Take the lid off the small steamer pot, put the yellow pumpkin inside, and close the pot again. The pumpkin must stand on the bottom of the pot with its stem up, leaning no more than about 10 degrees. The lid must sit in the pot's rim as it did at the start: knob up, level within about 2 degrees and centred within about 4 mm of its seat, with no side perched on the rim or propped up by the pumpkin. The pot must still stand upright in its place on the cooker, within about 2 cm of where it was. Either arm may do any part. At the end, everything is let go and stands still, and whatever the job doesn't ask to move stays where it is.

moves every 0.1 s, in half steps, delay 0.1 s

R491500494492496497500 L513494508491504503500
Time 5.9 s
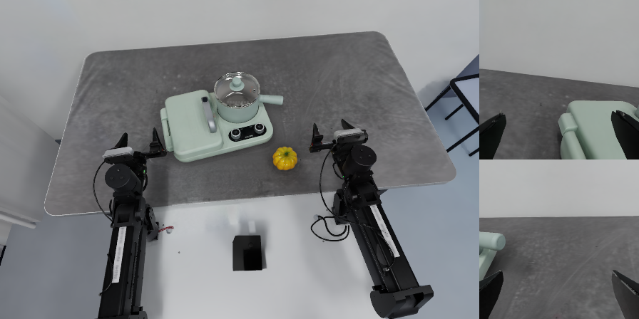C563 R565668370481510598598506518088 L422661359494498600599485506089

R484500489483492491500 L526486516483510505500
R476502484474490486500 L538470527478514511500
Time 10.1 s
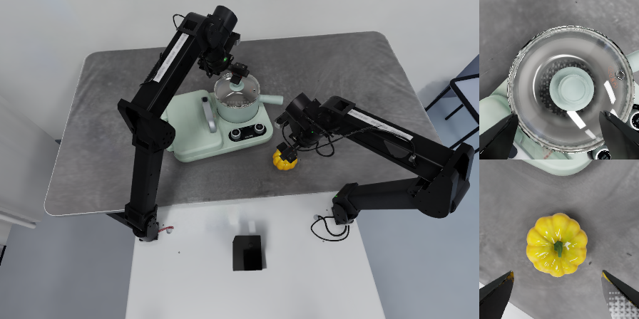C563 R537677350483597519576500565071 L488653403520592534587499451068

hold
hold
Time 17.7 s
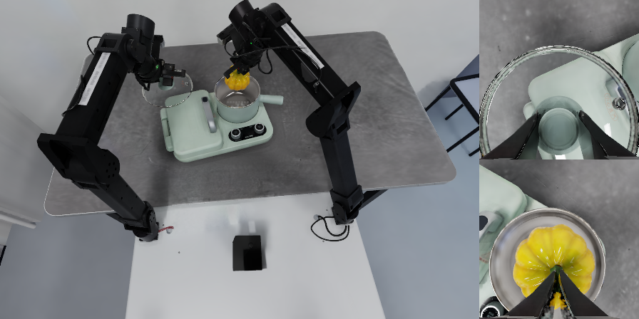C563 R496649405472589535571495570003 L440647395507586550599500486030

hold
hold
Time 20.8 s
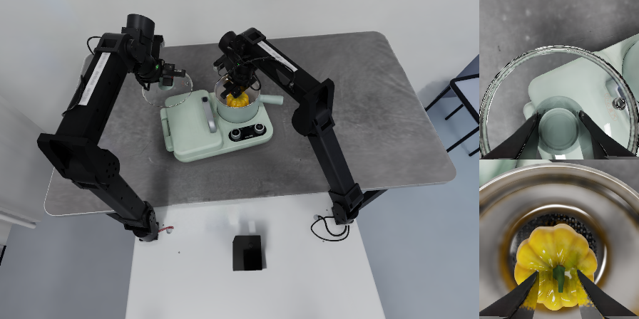C563 R494676405485597518569497572030 L440647395507586550599500486030

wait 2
R504470499505500505500
R507440495509500508500
R503448496509500508500
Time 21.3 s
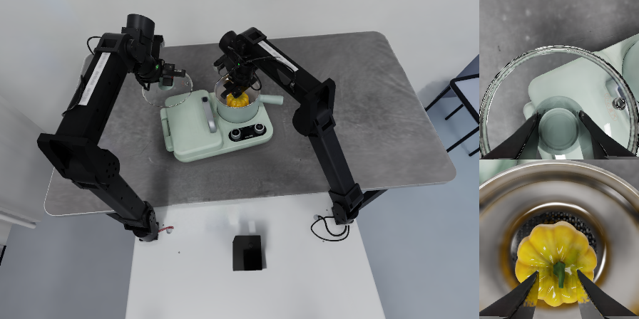C563 R494673404485597519569497572030 L440647395507586550599500486030

R507448495509500508508 L512500502500504500490
R510444491509500508508 L523500506
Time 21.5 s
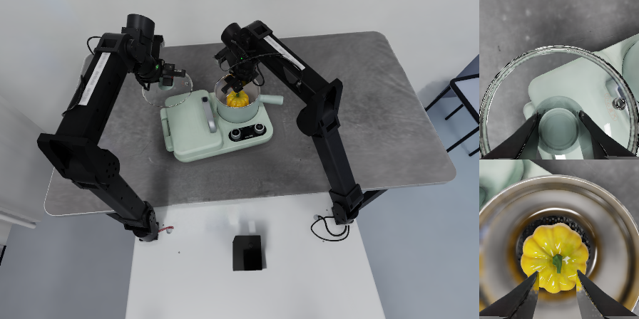C563 R495668404482596522570497572031 L440646395507586550599500486030

R511424492511502510505 L531502507500508500490
R534430491509508508510 L541506511498508502490
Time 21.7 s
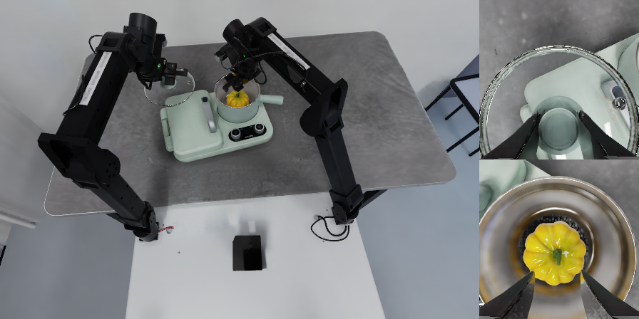C563 R496662403479595525570496572037 L443646395509586551599500484030

R557452489506512503510 L548506514498510502490
R564462492504516503506 L553506513498510500490
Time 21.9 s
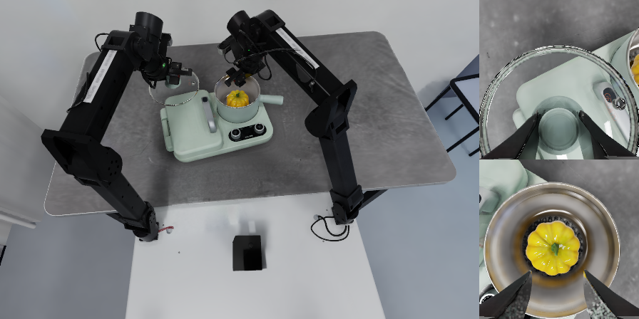C563 R499656402478594528571496570044 L447646396511586550598499480030

R567472497504518503510 L555508513498512502490
R570484495502518502510 L561508514498512502490
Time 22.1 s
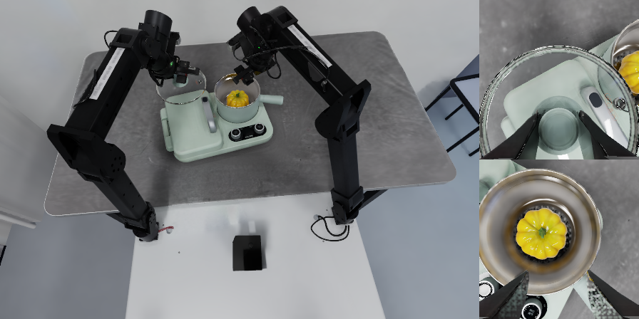C563 R505652401479593530575496566049 L452646398513586550597499477030

R576490496500518500505 L568508517498514502490
R549492500500512500500 L543508511498508502490
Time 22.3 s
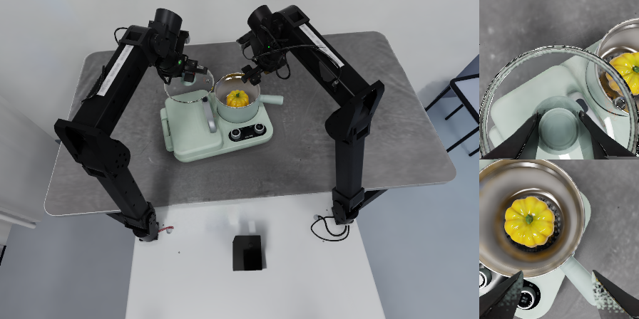C563 R512651400481593530578496562056 L459646399516586549596499472030

R549492498500512500510 L543508511500508502490
R560494494500514500510 L553506513500510502490
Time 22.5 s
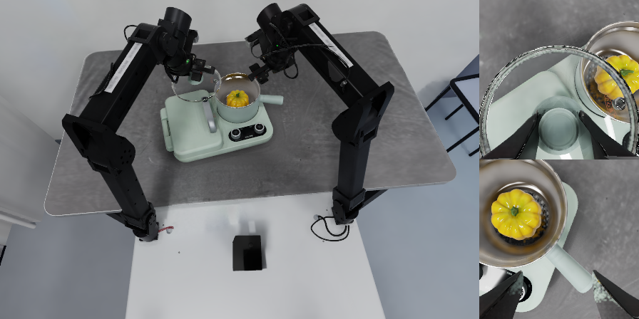C563 R517650400482593531581496559058 L463646400517586548595499469030

R576488494500518502506 L570506518500514502490
R549488498502512502500 L547510510498510502490
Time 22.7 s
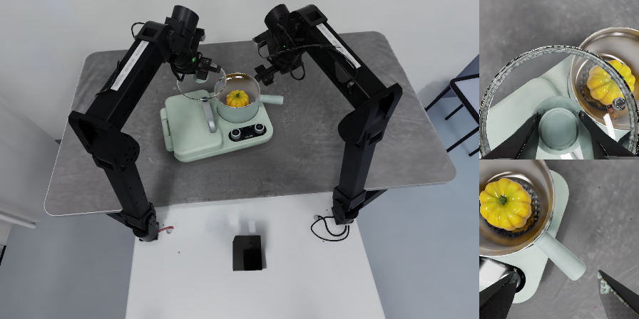C563 R524650399484594531583496555065 L469646402519586548594499465030

R547492496500512502509 L545510509498510502490
R560494494498514500509 L555508513497512504490
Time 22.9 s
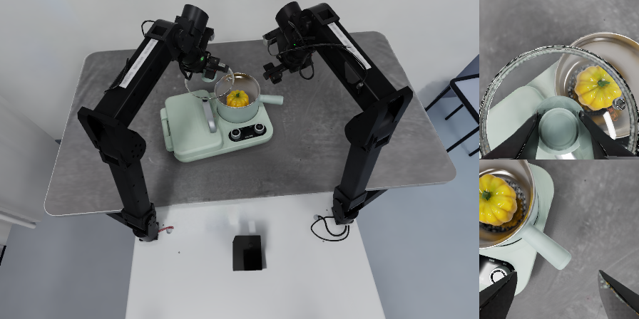C563 R529649398486594532586496552067 L474646403521586547592499462030

R576490492500518500505 L572508516498514502490
R550492494500512500500 L545512507495510503490
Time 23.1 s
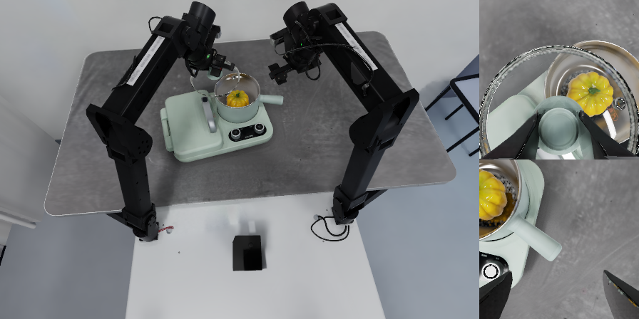C563 R535648398487594532588496547074 L480646405523585547591499458030

R550494494500510500510 L539512506497510504490
R554496493498512502510 L541510509497510504490
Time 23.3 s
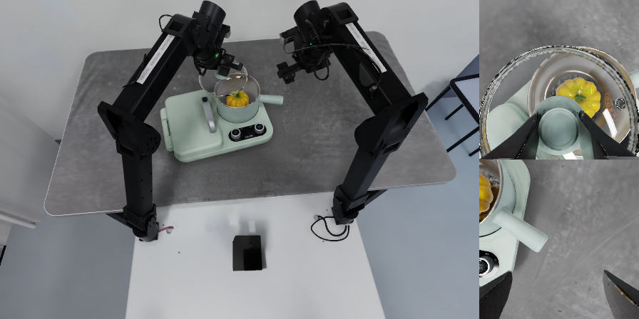C563 R540648397489594532590496543076 L484646405524586546590498456030

R562492494500514502505 L551512510497512504490
R544492493500508502500 L538516504497510504490
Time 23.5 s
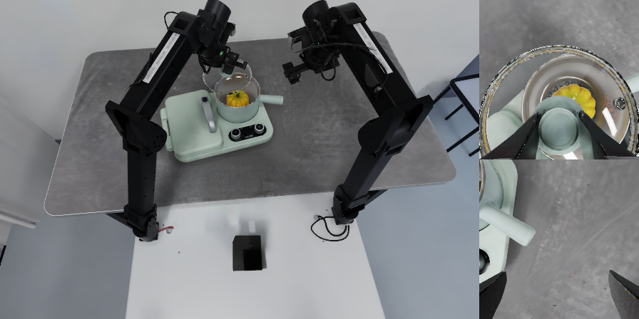C563 R546647397491594533592496538083 L489646407525585545588499453030

R534494493500506500505 L524522502497506504490
R527496494500504500505 L518522503
